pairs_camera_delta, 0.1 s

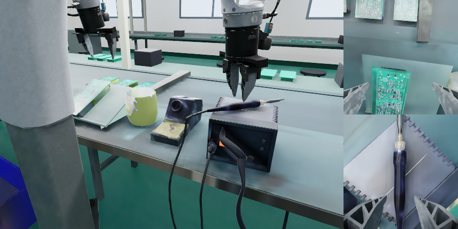R 158 -48 530, 10 90 42, 34 37 -86, 35. L -237 -196 763, 7 82 57, 94 14 -32, 80. Camera 318, 0 -92 -40

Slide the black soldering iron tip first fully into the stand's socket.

R: position x=+0 y=+19 z=+8 rotation rx=-0.3 ry=-0.3 rz=+0.3 grip=-1 | L: rotation rx=-0.1 ry=+0.0 rz=+0.0 grip=+1
